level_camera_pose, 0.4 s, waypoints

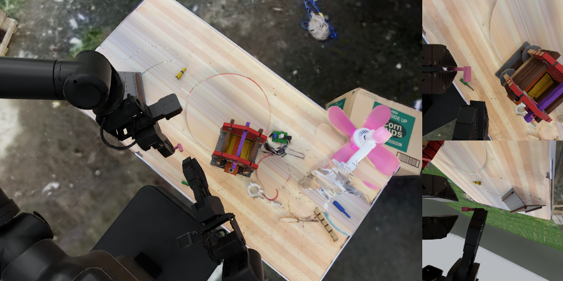R -63 746 67, -38 27 89, -44 -89 8, 23. L -130 768 109, 22 96 -18, 37 -25 -89, 5. Camera 985, 0 98 18, 100 0 0
R484686267462527589456411508023 L467692277522596482537475411005

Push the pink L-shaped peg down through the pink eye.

R479690280463525590455411507024 L467692277522596482537475411000
